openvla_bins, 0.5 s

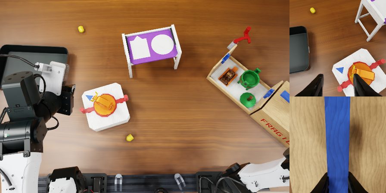R 513 48 779, -15 15 98, 72 -66 21, 20. L -221 -27 694, 17 -44 88, 97 23 -7, 36. Camera 903, 0 -30 -95

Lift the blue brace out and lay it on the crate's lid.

129 133 133 128 130 128 22 128 128 128 128 128 128 97
